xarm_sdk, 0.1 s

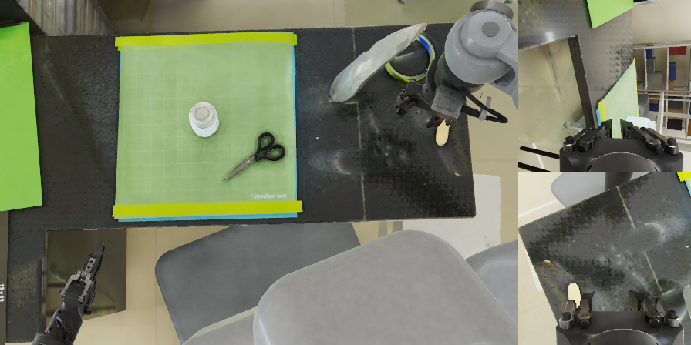R 284 -348 84, -6 8 -100, 66 75 2, 52. L 275 262 60, 73 -60 -34, 26 -22 94, 15. Camera 120 19 1215, 15 -6 -99, -37 -93 0
right.set_servo_cartesian([284.0, -347.9, 84.4, 179.1, -5.6, 138.6])
right.set_gripper_position(494)
left.set_servo_cartesian([275.0, 261.9, 60.3, 109.9, 0.0, 50.5])
left.set_gripper_position(139)

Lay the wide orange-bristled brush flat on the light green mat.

right.set_servo_cartesian([291.5, -384.1, 80.4, 179.5, -3.8, 140.0])
right.set_gripper_position(489)
left.set_servo_cartesian([275.0, 261.8, 60.2, 109.9, 0.0, 50.5])
left.set_gripper_position(143)
